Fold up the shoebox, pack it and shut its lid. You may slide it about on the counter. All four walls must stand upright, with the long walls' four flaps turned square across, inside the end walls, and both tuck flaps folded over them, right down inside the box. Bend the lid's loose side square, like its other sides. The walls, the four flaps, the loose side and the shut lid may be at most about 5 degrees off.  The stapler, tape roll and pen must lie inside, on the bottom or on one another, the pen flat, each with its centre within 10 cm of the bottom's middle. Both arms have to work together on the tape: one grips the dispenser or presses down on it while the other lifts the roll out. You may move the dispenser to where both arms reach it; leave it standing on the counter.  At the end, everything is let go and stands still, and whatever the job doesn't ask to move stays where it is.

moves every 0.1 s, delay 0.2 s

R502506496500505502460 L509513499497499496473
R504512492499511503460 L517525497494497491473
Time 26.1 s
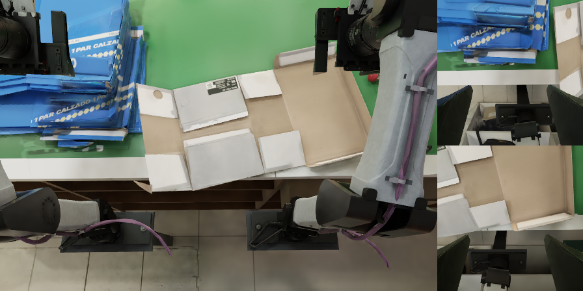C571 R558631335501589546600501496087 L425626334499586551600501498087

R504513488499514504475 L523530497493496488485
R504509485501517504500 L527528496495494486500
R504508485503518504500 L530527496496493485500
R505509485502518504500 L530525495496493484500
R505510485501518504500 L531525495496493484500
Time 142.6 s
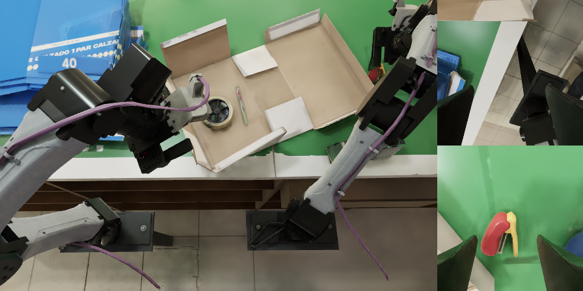C571 R619696378506592539600497492070 L476649301537592515539499408083

R495515498497500502500
R496514498498500502500
R496513498498500502500
R497510499
R498506500
R498502501
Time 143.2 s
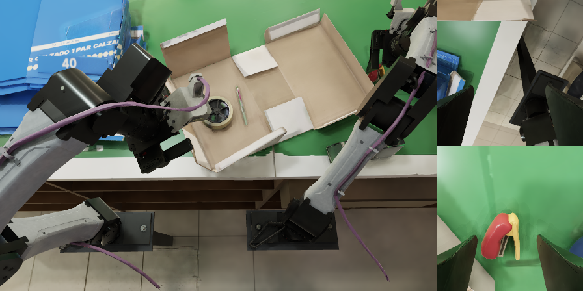C571 R618699377505593537600498492070 L476649301537592515539499408083

R499498501
R499498501
R500498501
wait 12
R501498500500500500460
R501498500500500500460
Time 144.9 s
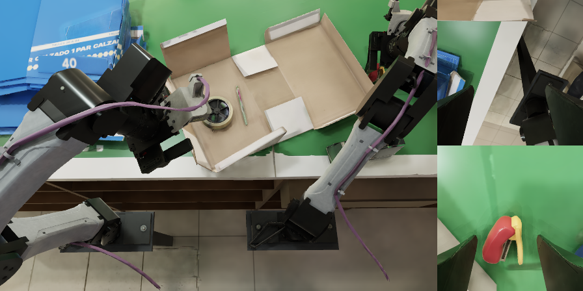C571 R618700377504593536600499492070 L476649301537592515539499408083

R501498501500500500460
R501499501500500499478
R502500501500500499480
R501501500500500500480
R501501501500500499480
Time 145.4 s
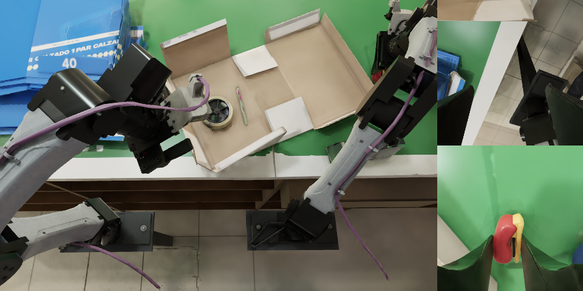C571 R617700377503593536600499492031 L476649301537592515539499408083

hold
R501484500
R501467500
R498454500
R496451502
R481459500
R469465499
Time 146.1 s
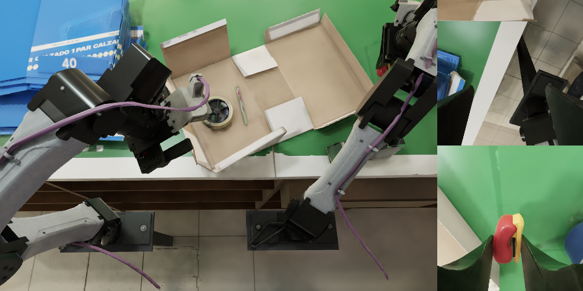C571 R617690376503594535600500492031 L476649301537592515539499408083

R459469495501500499490
R455465493
R457464492503501498490
R472472492502502498490
R472478491501502498490
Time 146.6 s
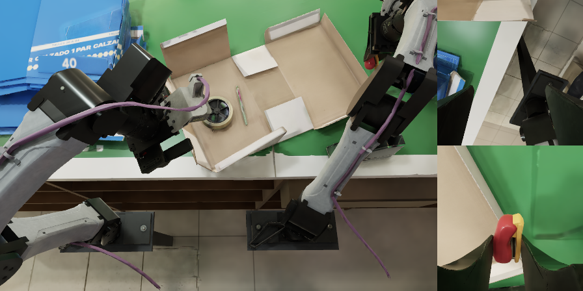C571 R603682377501594535600501495031 L476649301537592515539499408083

R469482489501503498490
R461480488
R470477491502502498490
R470478492503502498490
R468484490502502499490
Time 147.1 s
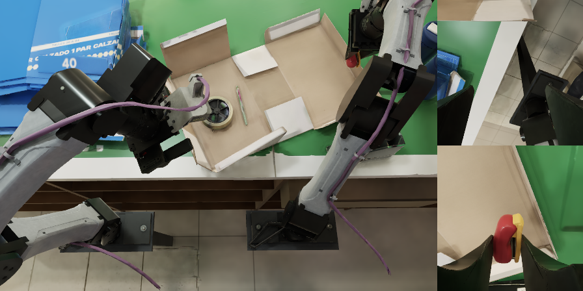C571 R588678376501594534600501496031 L476649301537592515539499408083

R461487487
R471487490
R471488490502502498490
R469490490502503498490
R461492487501503498490
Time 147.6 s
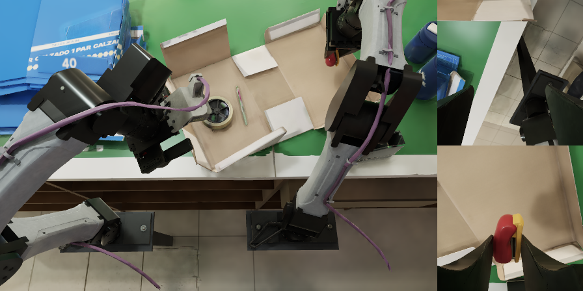C571 R574676375500594535600501497031 L476649301537592515539499408083

R470490489502502499490
R472491489502503499490
R470492489502503499490
R464493488502503498490
R472492490502502498490
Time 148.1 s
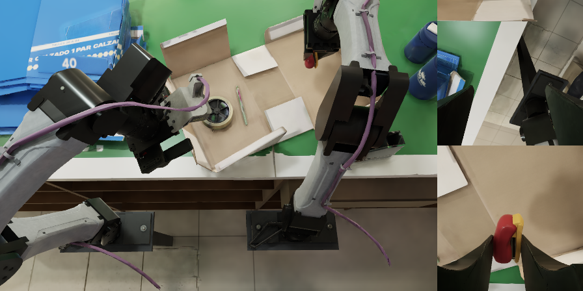C571 R560677374500594535600501497031 L476649301537592515539499408083

R473492489502503499490
R472493489502504498490
R466494488502504498490
R473492490502503499490
R474492490502503499490
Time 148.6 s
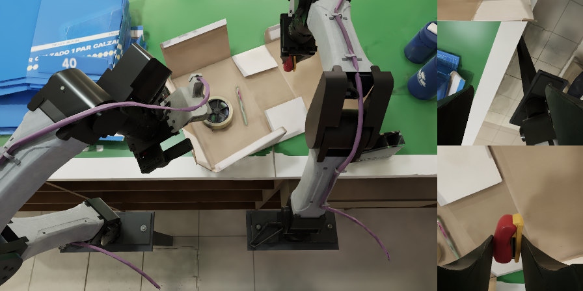C571 R545678372500594534600501498031 L476649301537592515539499408083

R473493490502503499490
R467494489502503498490
R474494490502503499490
R475495491503503499490
R474496491502504498490
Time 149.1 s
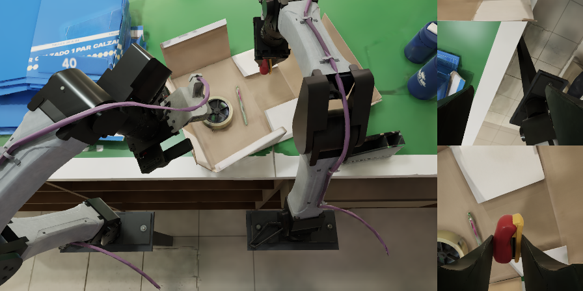C571 R530679370499594534600501500030 L476649301537592515539499408083

R467497490502503498490
R476497491501503498490
R477499493501504499490
R475501495501504498490
R469503496501503498490
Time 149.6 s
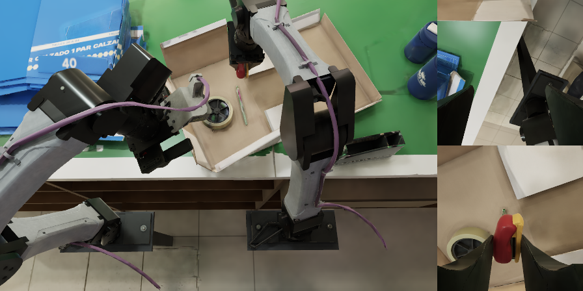C571 R515679368498593536600502501030 L476649301537592515539499408083

R466511496501502498490
R471519497501503498490
R485526500501504498490
R497529499500504498490
R507530496498504497490
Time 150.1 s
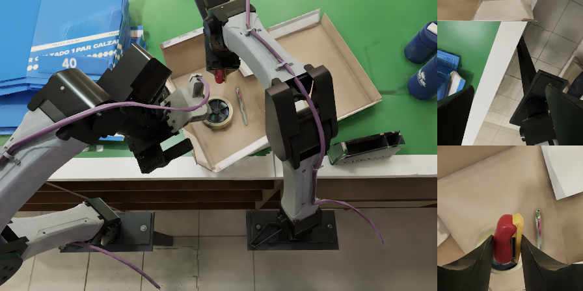C571 R501682366497593537600502501030 L476649301537592515539499408083

R510530493497503496490
R510526493498502496490
R510523493498502496490
R509519493498502496490
R509516494498502496490
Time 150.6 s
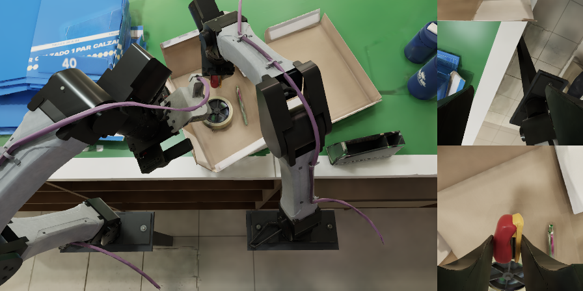C571 R499691367497592538600503499030 L476649301537592515539499408083

R509516493498502496490
R509516493498502496490
R509517493498501496490
R509517493498501497490
R509515493498501497490
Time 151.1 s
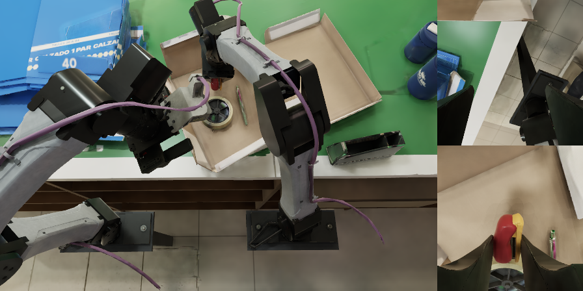C571 R499694368498593538600503499030 L476649301537592515539499408083

R509512492498501496490
R509510493498501496490
R509509493498501497490
R508509493498501497490
R508509493498501497490
R507506495498501497490
